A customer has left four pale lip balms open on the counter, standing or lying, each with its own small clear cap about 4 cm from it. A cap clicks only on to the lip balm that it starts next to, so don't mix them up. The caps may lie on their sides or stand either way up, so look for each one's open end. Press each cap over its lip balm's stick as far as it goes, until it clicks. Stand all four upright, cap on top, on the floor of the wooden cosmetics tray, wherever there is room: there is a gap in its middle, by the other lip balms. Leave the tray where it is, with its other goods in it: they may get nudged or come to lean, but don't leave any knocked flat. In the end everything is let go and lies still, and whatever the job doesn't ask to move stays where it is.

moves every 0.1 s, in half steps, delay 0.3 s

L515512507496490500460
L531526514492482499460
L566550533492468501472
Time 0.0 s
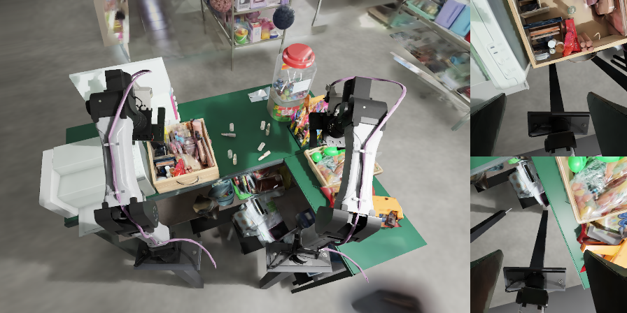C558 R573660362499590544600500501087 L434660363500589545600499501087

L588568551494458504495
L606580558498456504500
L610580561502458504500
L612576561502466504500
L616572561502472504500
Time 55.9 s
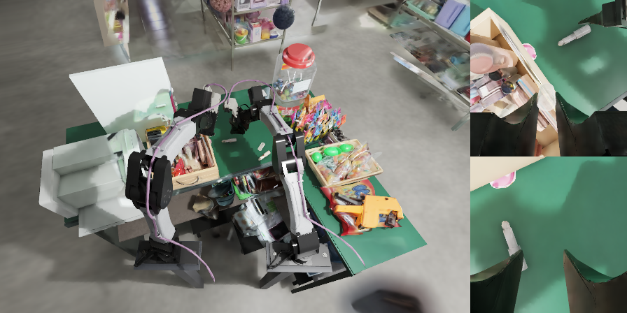C558 R497723429425564516516494599043 L478698404519576562596500470017

R502498500
hold
L484494499502498500490
L466490497
R502484494504494500500 L458488495502496500490
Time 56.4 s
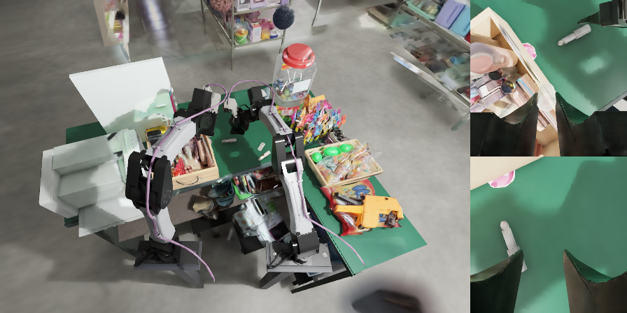C558 R497723430425564516516494599043 L478698404519576562596500470017

R503468486506490500500 L461486491
R503458482514480499500 L477490488
R502444480522472502500 L489496487
R500458480528466504500 L495504488
R497474482532464506500 L497506488
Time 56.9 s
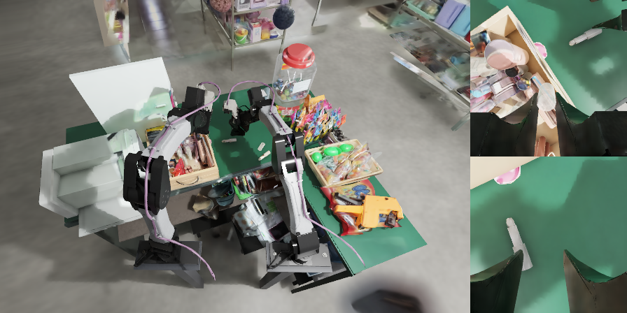C558 R498724427426566512514497599043 L472696405518576563596500473017

R499482482526470506500 L497506488
R501488484520476506500 L495506488
R501480492514484505500 L497502492
R498474494512490505500 L498498496
R498472496508494505500
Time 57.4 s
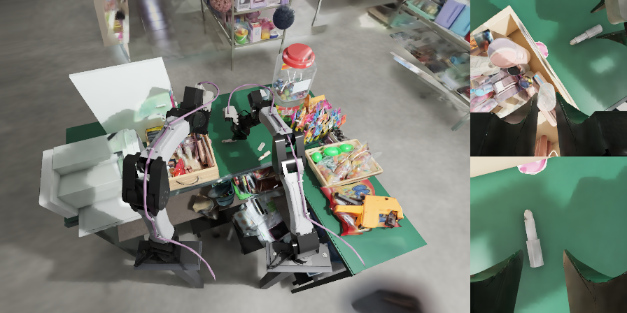C558 R497726423425566505497490599043 L472696404518576563596500472017

R500474496508496505500
R500472496506496504500
R500472496506496504500
R500470498506498504500
R500474496
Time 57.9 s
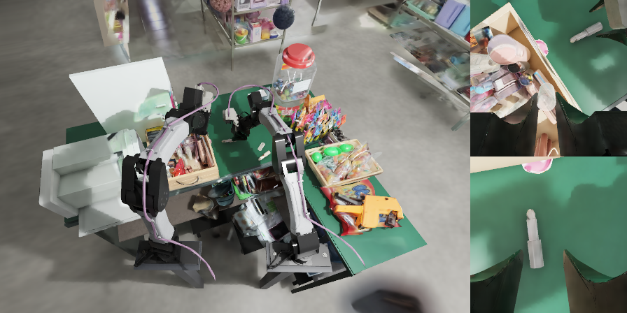C558 R497727422424565503493487599043 L471696403518576563596500472017

R500484498
R500496502
R502506502
R502508502
R502508502
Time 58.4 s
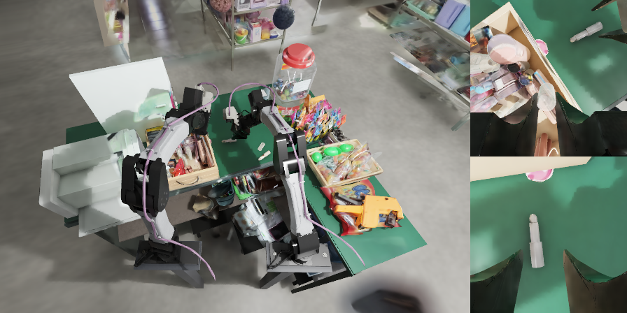C558 R497722421423563504492484598043 L471696403518576563596500472017

R502508500
R502508500
R502508500
R502506500
R502506500
R502506500
R504512500
R508516503496504498500
R508530501494504498500
R508546497490504497500
R509556493486504495500
R507564491484504495500
R507564491484504495500
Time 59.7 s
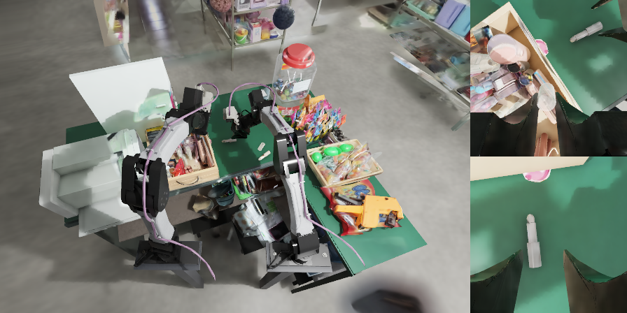C558 R497723422422563505492483598043 L471696403518576563596500472017

R507558491486504495500
R507544492490502497500
R506538494490502497500
R506536494492502497500
R506536496492502497500
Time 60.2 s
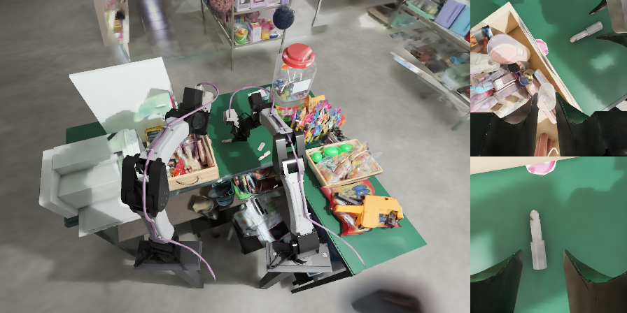C558 R497727421423564503492486599043 L471696403518576563596500472017

R506532496492502497500
R504532496492502497500
R504528496494502498500
R502514498
hold
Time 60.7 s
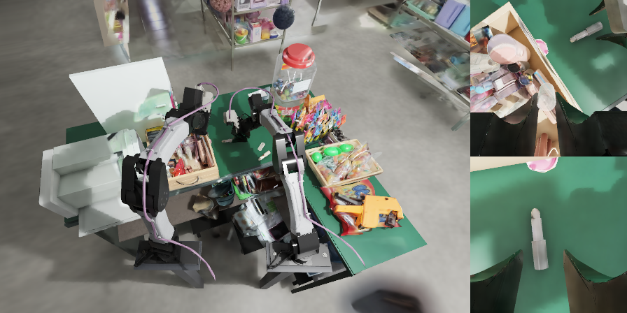C558 R497729421423564502492488599043 L471696403518576563596500472017

hold
R502502500500502498460
R502502500500500498460
R500500498498500498477
R500500500500500500484
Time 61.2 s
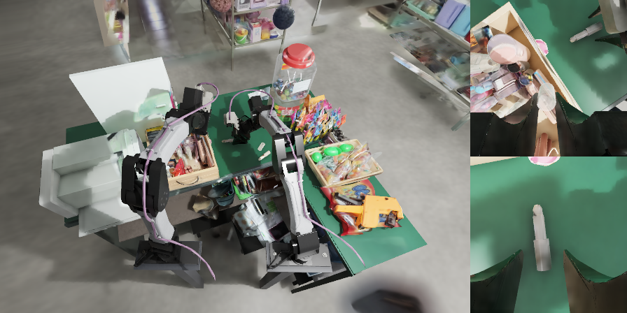C558 R498732421424565501493490599033 L471696403518576563596500472017

R500498500500500500484
R500500500500500500484
R500500500
hold
R500488500
R500476500
R502456500502506506490 L508500499495494490490
R504438506505514512490 L516500497490488477490
R515426489506526527490 L539496495476474452490
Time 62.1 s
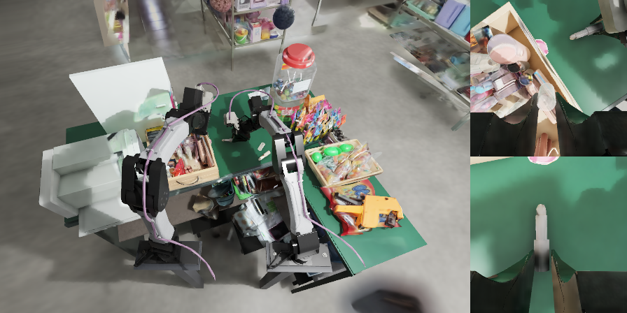C558 R498732420424565501493491599018 L471696403518576563596500472017

R524414474507534541490 L558490497465462431490
R537390435502534552490 L576486502455452414490
R544372405495530560490 L582486502447446406490
R539370387491520561490 L582488500441446409490
R531378380489512559490 L582486498440448415490
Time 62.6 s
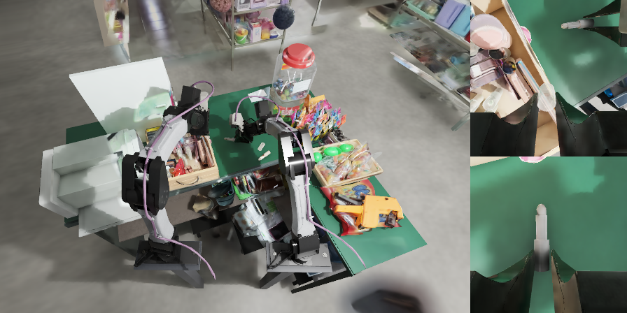C558 R502729419418555517509483598018 L475696400526580555597478486017

R519402389488502549490 L574482500445454429490
R512422399485498541490 L564482501453462440490
R504440424488494529490 L550482506463472455490
R503450442490494521490 L538486507473480466490
R499460466495494514490 L525490510484486479490
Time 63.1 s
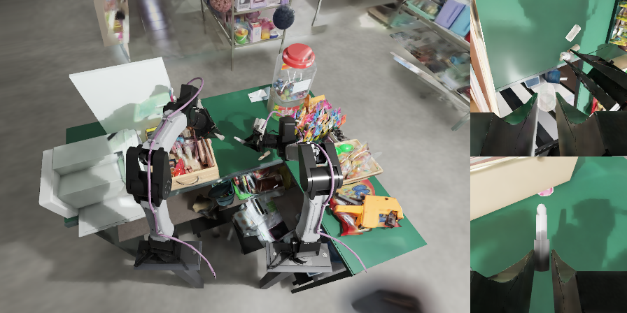C558 R512710402409523533530485594018 L488695397549578539573439531017

R498464478499494510490 L517492511491492487490
R497466488504496506490 L513496513495496492490
R497468490506496504490 L511498513496498494490
R499470492508496503490 L511498513
R499470492508496503490 L509498513
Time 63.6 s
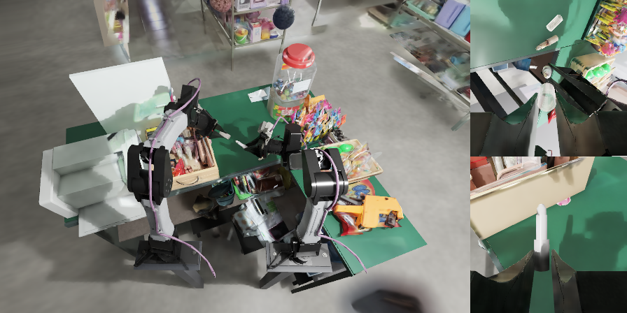C558 R513707394406516531531495595018 L492693397556575535559434548017

R498474494508496501490 L507500509
R500482496 L506498506
R500494498 L504498504
L504498502
hold
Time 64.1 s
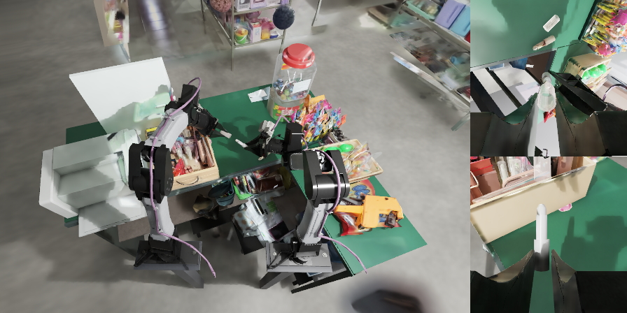C558 R512703393406514530529494595017 L493693398557575534557434549017

hold
hold
hold
hold
R498498504500502498490
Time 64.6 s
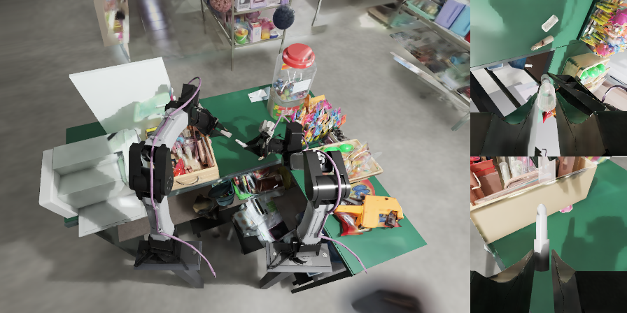C558 R512703393405514529529493596017 L493693398557574534556434549017

R494496506498502494490
R489492509499502492490
R484480521507502491490
R482470529513502493490
R480470525514502495490
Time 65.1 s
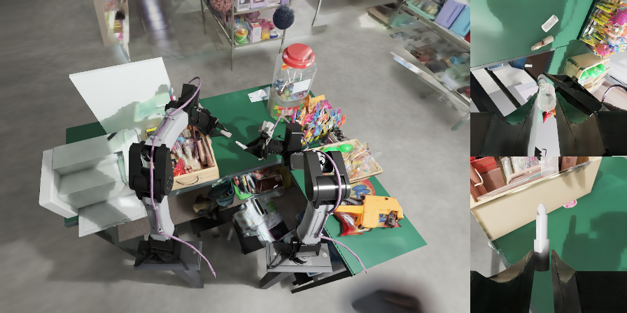C558 R513705392406517529529498596017 L493693398557574534556434549017

R484476519510502497490
R489478517508500499490
R489480515508500499490
R489478515508500501490
R489480513508500501490
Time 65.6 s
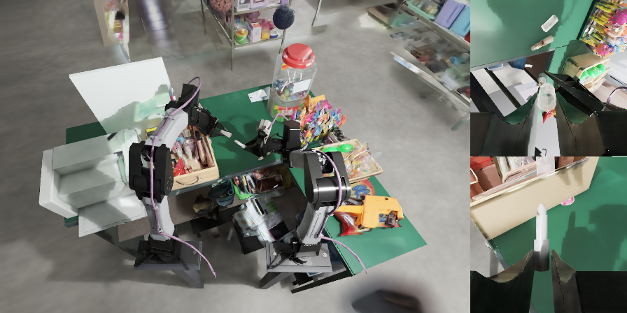C558 R512705393407520530530497595017 L493693398557574534556434549017

R489484511506500500490
R493490508
R498494504
hold
hold
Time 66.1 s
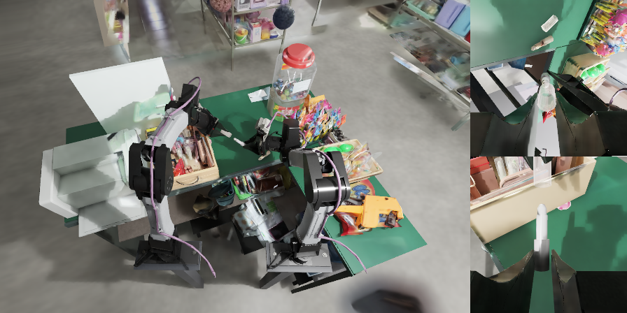C558 R511703394407519530530494595017 L493693399557574534556434549017

hold
R494496502
R490492501
R482488503
R480486502
R478486504
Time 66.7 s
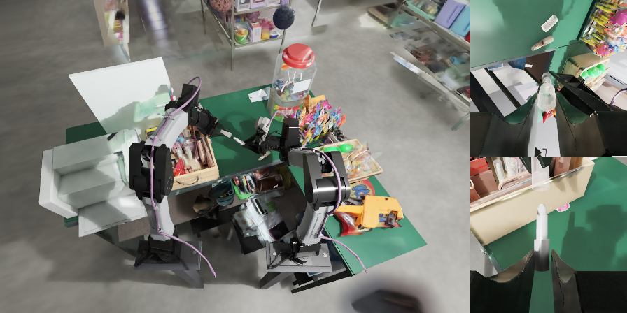C558 R510702395407519531530493595017 L493693399557574534556434549017

R478484504
R480488504
R484490503
R490494501
R494496502
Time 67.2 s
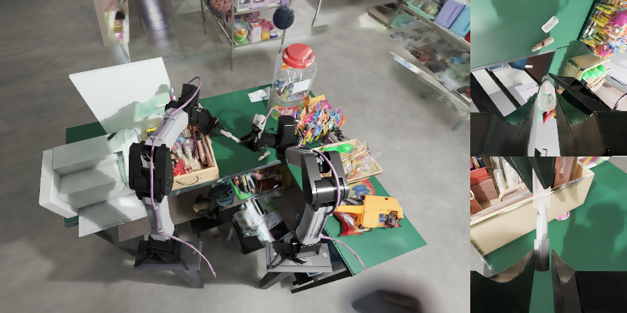C558 R506699396407519531530493595017 L493693399557574535556434549017

R494498500
R494498500
R494498500
R494498500
R496498500
hold
L502500496
L502500496
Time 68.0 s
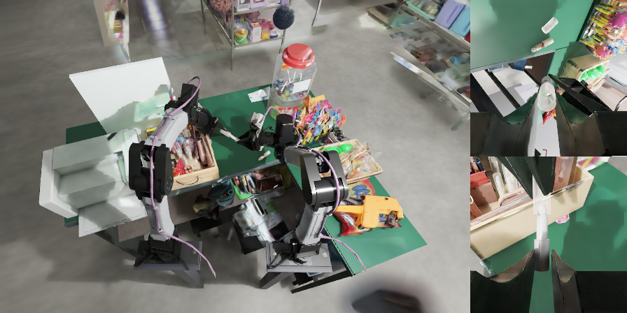C558 R505698397407519531530493595017 L493693399557574535556434549017

L502500496
L502500496
hold
R492494501 L502500496
R484490503
R476482504 L502500496
R467476505 L506500496
R462460503510492503490 L521508484494508498490
R458442499515488507490 L536516471490512495490
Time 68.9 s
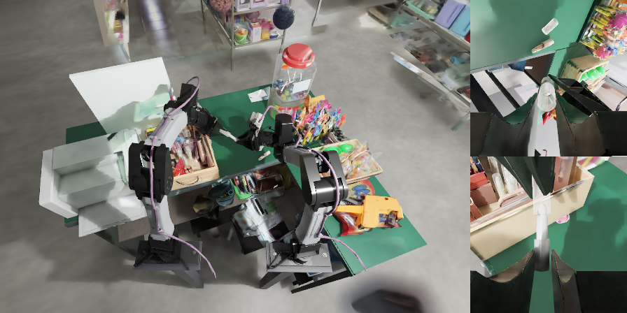C558 R504698397407520531531494595017 L492693399557574536556434550017

R451426490523482510490 L552526456483518493490
R443410483529476512490 L565536441477522490490
R437398481533472515490 L573540434473524488490
R438394475533470515490 L578544428471526486490
R458412479527476512490 L563542439473522486490
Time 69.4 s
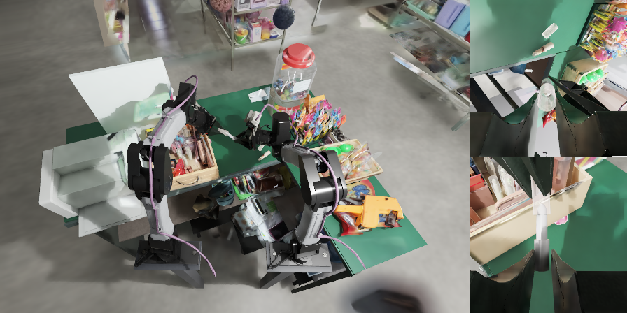C558 R502697398408521533532494594017 L490692400556574537556433549017

R458414479527476512490 L563542439473522486490
R471440486517482507490 L545530457483514491490
R487466491510490505490 L528518478491508493490
R496486496502494502490 L513510489494504496490
R508508499496500500490 L500502502500498498490
R508506499
R506506498
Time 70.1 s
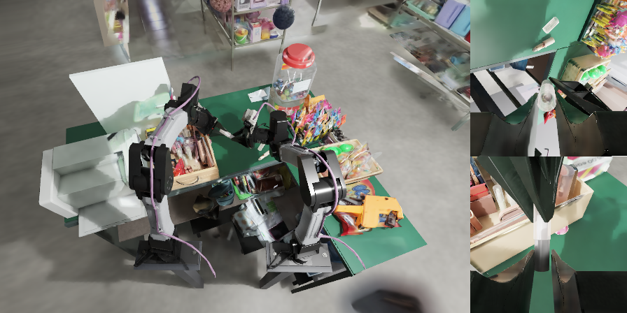C558 R499695398407519531530492595017 L492693399556575535557434549017

R506506498 L502502498
R506506498 L502502498
R506506498 L502502498
R506506496 L502502496
R506506496 L502502496
R504504496 L500502496
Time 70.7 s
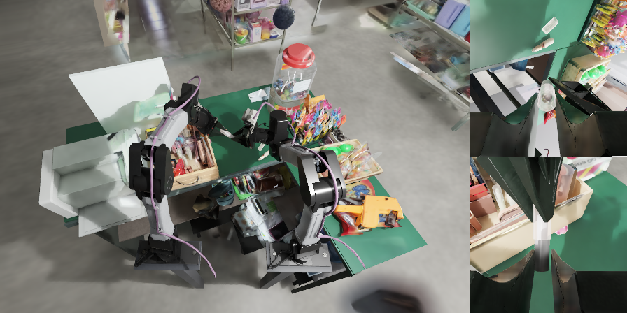C558 R499695398407519532530492595017 L492693399557574535557434548017

R504504496
R504504496
R502504498
R502504498
R502504498
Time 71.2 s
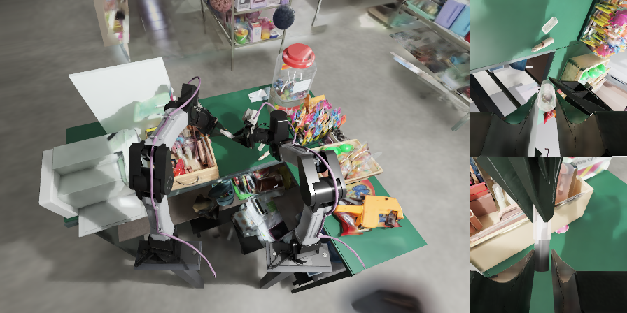C558 R500695398407519531530492595017 L493693399557574535557433548017

R500504498
R500504498
R500504498
R500504498
R500504498
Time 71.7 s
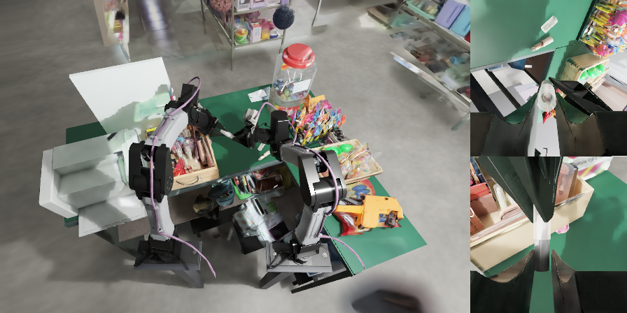C558 R500695398407519531530493595017 L493693399558574535556433549017

R500504500
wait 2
R500504500498500500516
R500504500498500500516
R500504500498500500514
R502506502 L496496506
R502506502 L496494506
R502506504 L496496506
R504506504 L496496506
R502506504 L496496506
R514502499 L496496506
R526500496 L498496504
R547498490498506498500 L498496504
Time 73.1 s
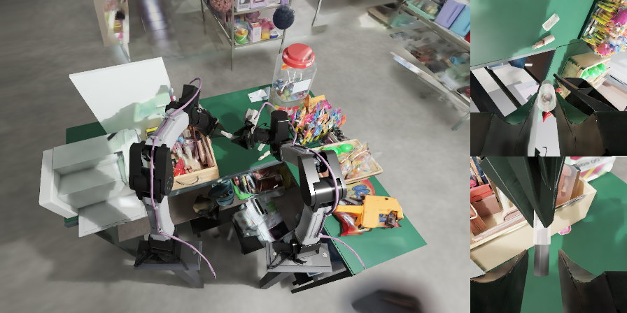C558 R499695397406519529529493596032 L493694398558574534556434550017

R567492485494508498500 L498496504
R572498500468530494511 L480488496505494514490
R565502517445550490511 L463478489506486529490
R559510539429572486507 L420458470514466557490
R563504565427588482500 L383440461524452582490
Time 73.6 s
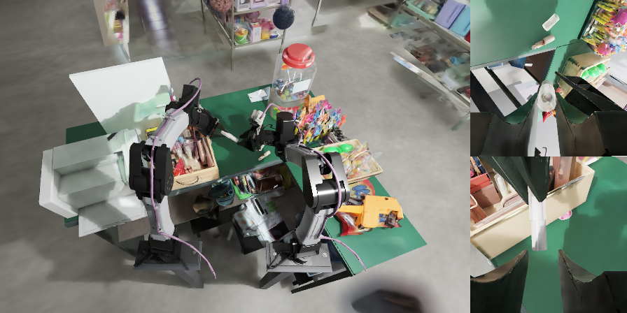C558 R507698396408524532534502594034 L493694398557575534557435550017

R566498579431600479500 L352452448532440599490
R566508583432606475500 L330484441534430607490
R566532585432612471500 L332530447526430598490
R564552583434614467500 L345546460525434588490
R564568581447614462500 L383546477517450564490
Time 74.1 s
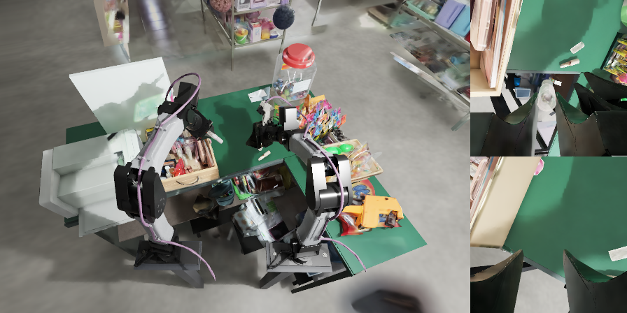C558 R519703400433557547572538558043 L477684388517584551568453556017

R568574580457612457500 L419536484511464543490
R563574569471598456500 L452524494506478525490
R557568561483584459500 L472520494503486516490
R546548548495564465500 L484514495501492510490
R535530539500548472500 L490512495502494506490
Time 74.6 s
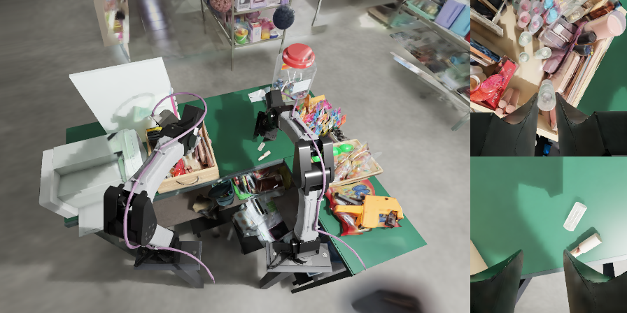C558 R530716410483590541595526484043 L456692382466573559566474571017

R522510530503530482500 L492510495500494504490
R512502523505516488500 L494510496500496504490
R507498515505508492500 L494510496500496504490
R503500510504504494500 L494510496500496504490
R501502508502504494500 L494508496
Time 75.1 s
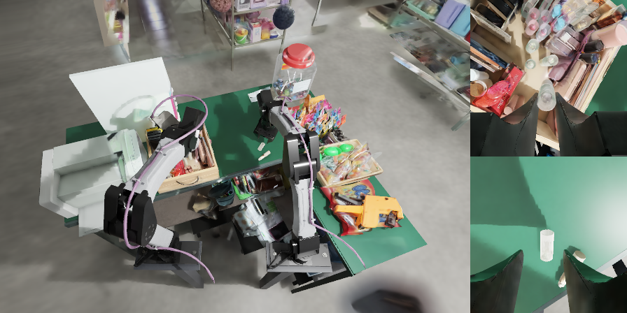C558 R537724416511594534588506452043 L454692382462571559565476572017

R501502508502502494500 L496504498
R499502508
R500504504
hold
hold
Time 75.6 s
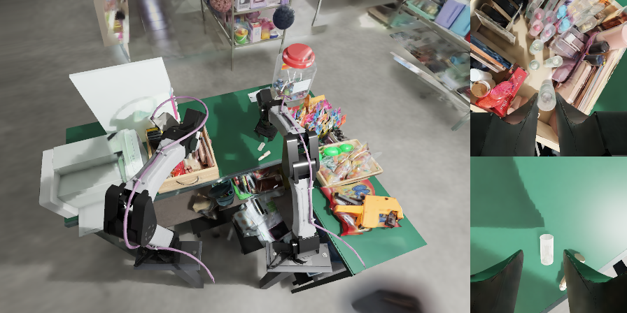C558 R538724417514593535587505450043 L453694381459571558564477573017

hold
hold
R496506504 L502500504
R492512505498498502500 L503500508502500498490
R494526500494498500500 L504506506500500500490
R496538494490498499500 L504514504
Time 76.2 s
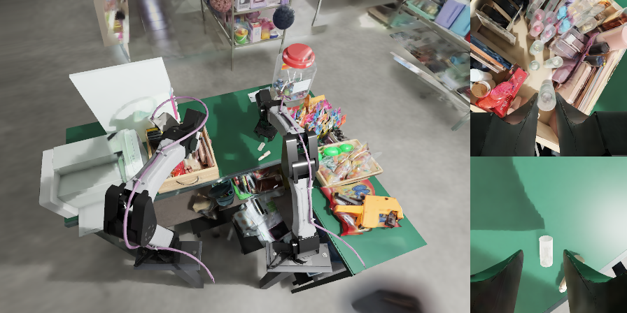C558 R538724417516592535587504450043 L453694381459571558564477573017

R499542488488500499500 L502530504490500503490
R501542488488500499500 L502544504486498505490
R501530488490500499500 L501560508479498506490
R499520490494500500500 L501568508477498506490
R498508494 L503570510477498506490
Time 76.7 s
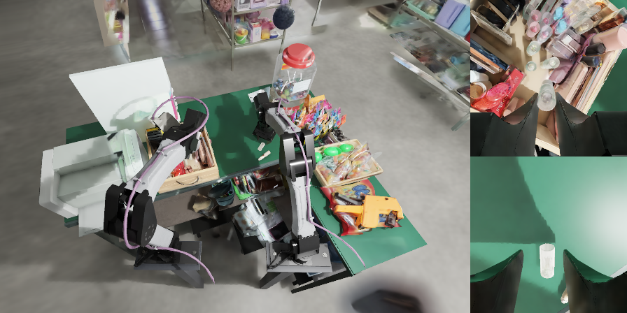C558 R537731417517594531587501450043 L454694382459570558564476573017

R498502496 L503568510479498506490
R500502496 L503566512479498506490
R500502496 L503564514482500505490
R500502496 L505558516486500505490
R500502496 L505554518488500503490
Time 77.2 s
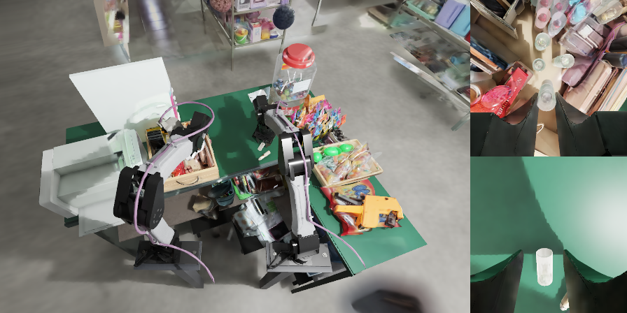C558 R537734416517594528587499450043 L454707383456576548564490576017

R500502496 L503544514490498503490
R500502496 L503536514492498503490
R500502496 L503520514
R500502496 L503510514
R500502496 L503504514
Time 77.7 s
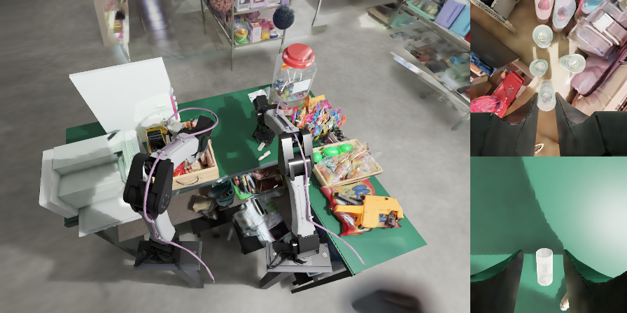C558 R537734416517594528587499450043 L454718384453579540564499577017

R500502496 L503502514
R500502496 L503502514
R500502496 L503502514
L503502512
L501498508
L500498504
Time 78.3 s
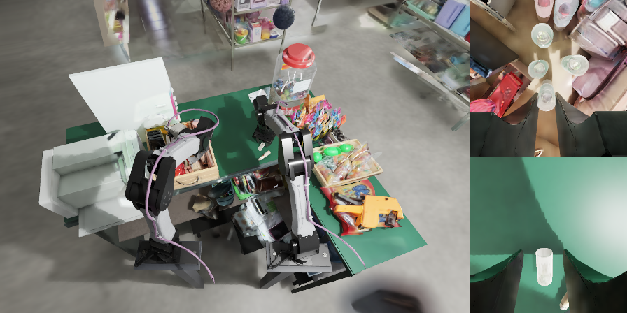C558 R537734416517594528587499450043 L454720384453579539564500577017

hold
hold
hold
hold
R500502498498500500460 L500500500500500500514
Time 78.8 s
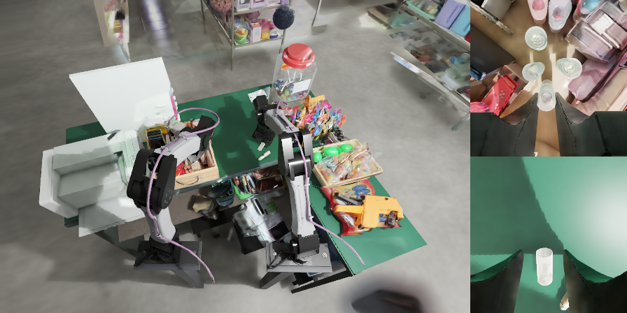C558 R537734416517594528587499450043 L455720385453579539564500577017

R500500498500500500460 L500500500500500500509
R500500502500500500478 L500500500500500500507
R500500502500500500485
R500498502502500500485
R500498504502500500485
hold
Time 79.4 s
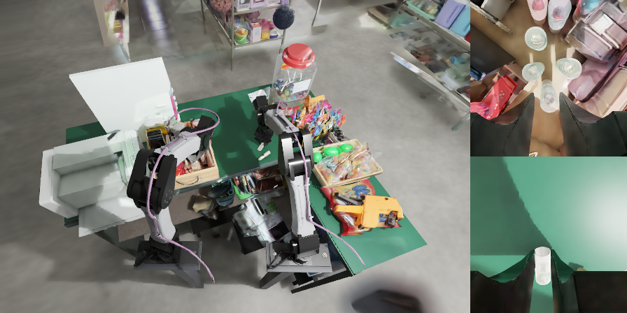C558 R537734415517595527587499450016 L455720385453579539564500577026

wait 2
R500486502 L500492500502500498500
R500474502 L502484502504500498500
R490454495502498506490 L502462504510500495500
R481432492503498512490 L501442508519500493500
R444406472505494539490 L503414508517502493500
R409382455509492561490 L504396506514502495500
R383372429509488585490 L522404500518534503500
R369382411504484601490 L543418489523566510500
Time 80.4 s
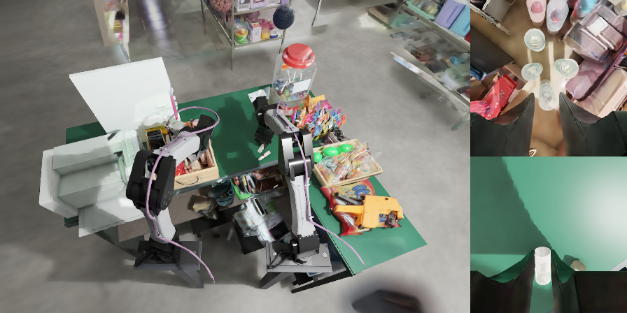C558 R537734412515596523587498451017 L455717386453578541564497577026

R365400403494480602490 L563438465526598528526
R369412405488476599490 L569462441524616548526
R388416423489478585490 L582480430527618566516
R403416432490478573490 L592488429534616577500
R424420448494482556490 L608498428545606586500
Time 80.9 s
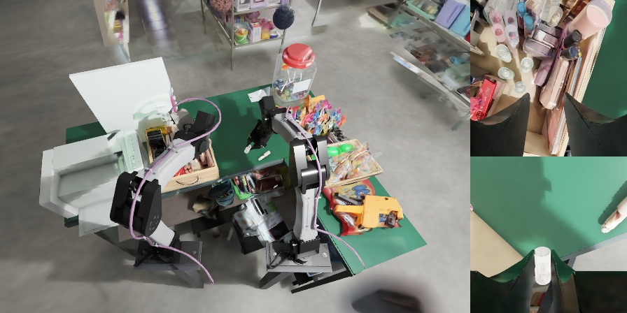C558 R517719399465590526579543457017 L464698389469563571584482552043

R441430459497484542490 L616506427555598591500
R462442473500490528490 L602530430553578592500
R477452482503494518490 L579546438549560592500
R487458487503496512490 L545556465534536579500
R491460491505496508490 L519560485519522564500
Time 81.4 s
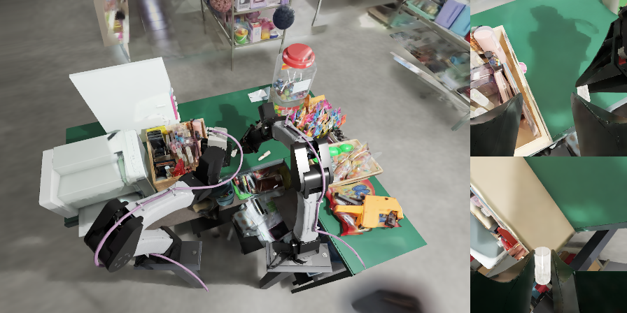C558 R503712390434573516563566459017 L490689379515520597598509483051

R491462491506496506490 L500544500509512541500
R492462493506496506490 L498530502504508526500
R492468493506496506490 L498524498501508516500
R496480496 L498520494499508512500
R498494498 L499514492499508508500
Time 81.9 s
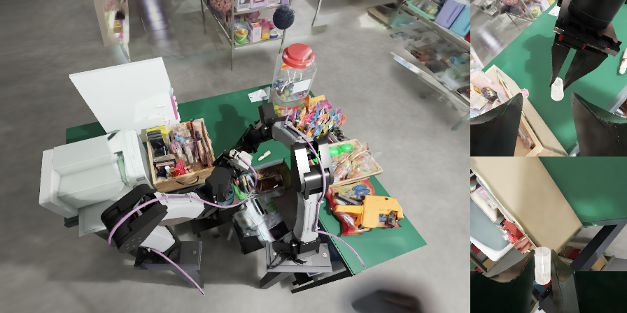C558 R501710389430570515560568459017 L499694375529508595584545471051

L496514494499506508500
L496514494500506506500
L497514492498506506500
L496514494498506506500
L496508496
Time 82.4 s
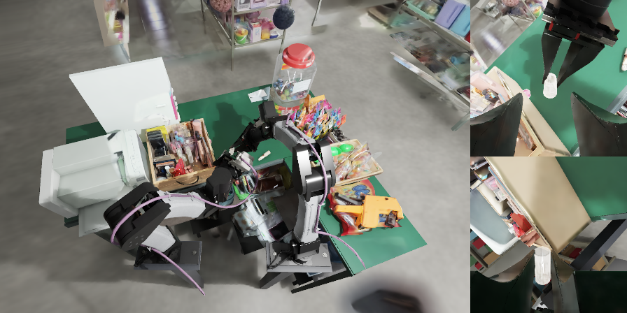C558 R500707389428568515559571461017 L499695375530508595582549470051

L496502498
hold
L498496500
L498496500
L498496500
